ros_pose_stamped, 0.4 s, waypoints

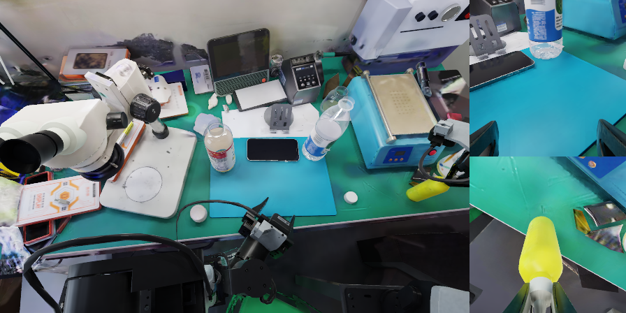R 247 -405 154, -5 -1 -100, 67 -74 -2, 16. L 190 -64 50, 83 -53 -19, -54 -84 -3, 70. Camera 78 31 596, 42 2 -91, 4 -100 -1
right_pose: {position: {x: 0.2469, y: -0.4053, z: 0.1538}, orientation: {x: -0.933, y: -0.359, z: 0.025, w: 0.002}}
right_gripper: {position: 0.0158}
left_pose: {position: {x: 0.1896, y: -0.0638, z: 0.0500}, orientation: {x: 0.736, y: -0.229, z: 0.614, w: 0.168}}
left_gripper: {position: 0.0695}

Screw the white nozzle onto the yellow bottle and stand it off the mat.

right_pose: {position: {x: 0.2472, y: -0.4133, z: 0.1298}, orientation: {x: -0.919, y: -0.393, z: 0.021, w: -0.007}}
right_gripper: {position: 0.0025}
left_pose: {position: {x: 0.1842, y: -0.0687, z: 0.0550}, orientation: {x: 0.731, y: -0.236, z: 0.612, w: 0.189}}
left_gripper: {position: 0.0696}
